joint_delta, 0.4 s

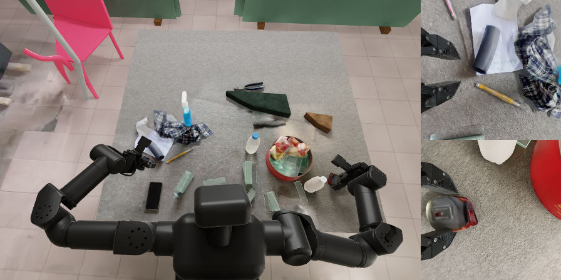R joints 27 -68 -18 -82 3 27 69, 292 -648 21, 5 5 -100, 72 -69 0, 63. L joints -98 88 -109 -122 88 58 8, 368 352 101, 30 -17 -94, -50 -86 -1, 42. Camera -6 12 1238, 41 2 -91, 2 -100 -2

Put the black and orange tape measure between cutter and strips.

R513498480496498499512478 L500500500500500500500501
